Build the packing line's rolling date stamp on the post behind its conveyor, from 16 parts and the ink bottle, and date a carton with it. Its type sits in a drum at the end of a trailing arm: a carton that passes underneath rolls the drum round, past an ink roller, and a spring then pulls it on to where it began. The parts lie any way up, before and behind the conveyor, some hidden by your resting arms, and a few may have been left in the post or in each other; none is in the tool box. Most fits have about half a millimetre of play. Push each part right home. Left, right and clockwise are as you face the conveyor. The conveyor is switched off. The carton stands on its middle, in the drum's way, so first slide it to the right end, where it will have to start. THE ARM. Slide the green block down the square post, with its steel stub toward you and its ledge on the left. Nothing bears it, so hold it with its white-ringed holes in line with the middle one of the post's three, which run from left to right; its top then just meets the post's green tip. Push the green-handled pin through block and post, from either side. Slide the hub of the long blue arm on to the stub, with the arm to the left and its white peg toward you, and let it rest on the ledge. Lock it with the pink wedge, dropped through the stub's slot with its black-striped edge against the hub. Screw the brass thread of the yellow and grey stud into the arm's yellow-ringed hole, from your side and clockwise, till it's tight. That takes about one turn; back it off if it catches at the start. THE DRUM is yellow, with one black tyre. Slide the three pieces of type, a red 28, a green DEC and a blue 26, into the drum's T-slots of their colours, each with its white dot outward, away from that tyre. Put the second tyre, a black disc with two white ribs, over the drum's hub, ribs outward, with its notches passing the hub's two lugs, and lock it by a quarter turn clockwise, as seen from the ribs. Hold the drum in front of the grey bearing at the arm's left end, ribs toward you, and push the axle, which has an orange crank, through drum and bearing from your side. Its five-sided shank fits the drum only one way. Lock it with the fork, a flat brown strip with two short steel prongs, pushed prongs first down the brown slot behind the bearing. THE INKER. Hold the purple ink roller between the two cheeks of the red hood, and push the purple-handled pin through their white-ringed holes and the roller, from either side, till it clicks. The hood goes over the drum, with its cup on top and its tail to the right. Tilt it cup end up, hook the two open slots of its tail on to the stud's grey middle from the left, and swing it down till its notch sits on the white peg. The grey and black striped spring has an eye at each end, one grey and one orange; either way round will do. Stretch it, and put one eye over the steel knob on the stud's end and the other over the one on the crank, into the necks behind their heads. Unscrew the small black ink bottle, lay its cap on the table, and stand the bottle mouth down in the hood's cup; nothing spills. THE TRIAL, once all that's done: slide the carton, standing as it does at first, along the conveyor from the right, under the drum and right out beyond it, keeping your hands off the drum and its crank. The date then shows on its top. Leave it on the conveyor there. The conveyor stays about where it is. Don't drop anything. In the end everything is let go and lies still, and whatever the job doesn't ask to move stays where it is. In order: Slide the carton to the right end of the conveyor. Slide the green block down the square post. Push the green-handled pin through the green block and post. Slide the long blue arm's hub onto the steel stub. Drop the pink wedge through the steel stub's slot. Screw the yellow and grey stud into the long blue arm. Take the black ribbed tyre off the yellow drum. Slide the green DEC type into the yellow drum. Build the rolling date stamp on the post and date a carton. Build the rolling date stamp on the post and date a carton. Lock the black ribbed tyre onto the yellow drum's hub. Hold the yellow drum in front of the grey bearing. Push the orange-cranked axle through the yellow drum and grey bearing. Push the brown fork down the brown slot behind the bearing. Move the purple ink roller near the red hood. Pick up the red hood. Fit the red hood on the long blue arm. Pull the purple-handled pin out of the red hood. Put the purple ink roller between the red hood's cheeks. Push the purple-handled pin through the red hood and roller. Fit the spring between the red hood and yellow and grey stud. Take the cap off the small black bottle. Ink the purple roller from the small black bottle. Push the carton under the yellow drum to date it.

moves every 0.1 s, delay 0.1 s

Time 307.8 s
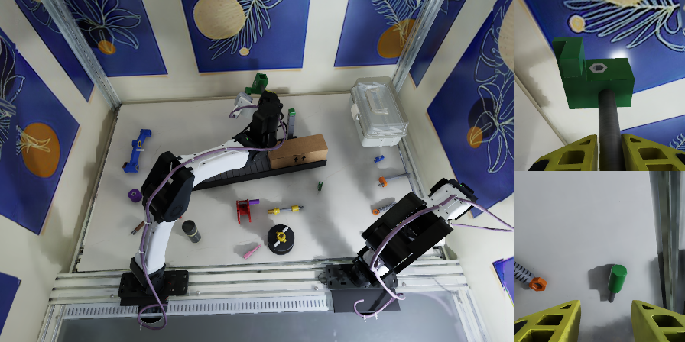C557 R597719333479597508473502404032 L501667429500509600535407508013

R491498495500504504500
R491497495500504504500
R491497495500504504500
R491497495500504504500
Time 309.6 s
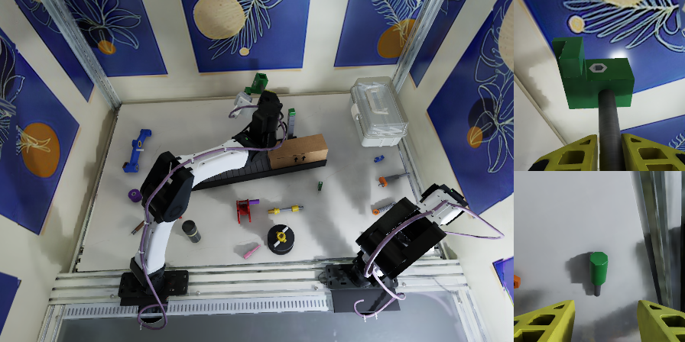C557 R589722330474596506469497405040 L501667429500509600535407508013

R508516509500504488500
R509517508500504488500
R510515507501503489500
R513510507501503489500
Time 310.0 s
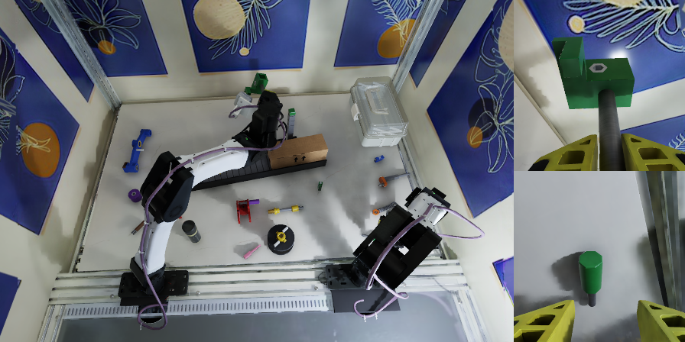C557 R585727331478597504467497406040 L501667429500509600535407508013

R514508507502502490500
R514508507502501491500
R513509506502500492500
R512509506501500493500
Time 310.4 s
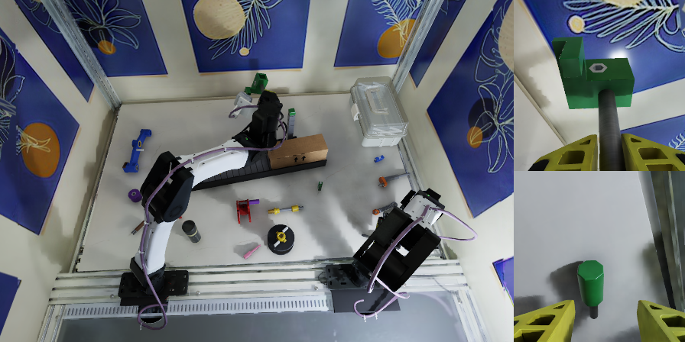C557 R585730331480598505465498406040 L501667429500509600535407508013

R512510506501499493500
R511508506501499493500
R511507505500499494500
R511504505500500494500
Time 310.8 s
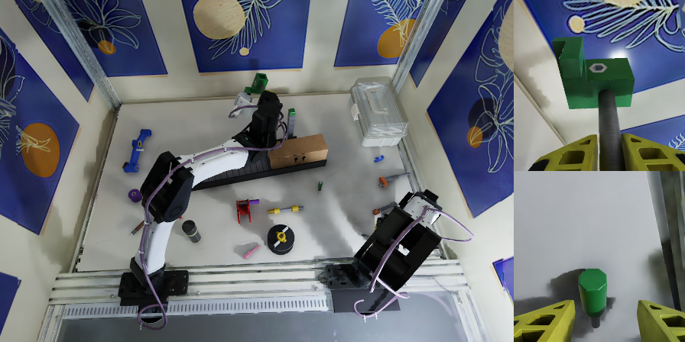C557 R585732332481598506465499406040 L501667429500509600535407508013

R511503504500500494500
R511503504500499494500
R511503503500499494500
R509502503500499495500
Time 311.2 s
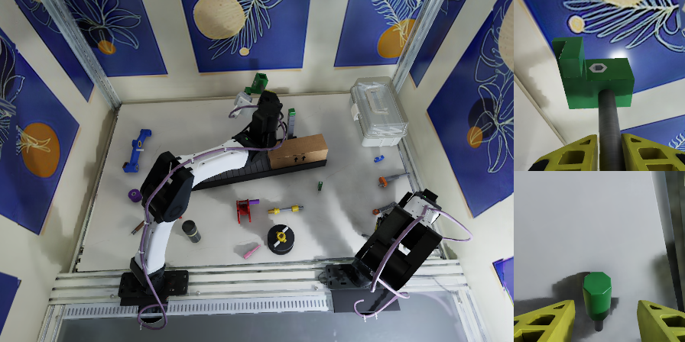C557 R586733332483598506465500406040 L501667429500509600535407508013

R506501502500500497500
R503501501
hold
hold
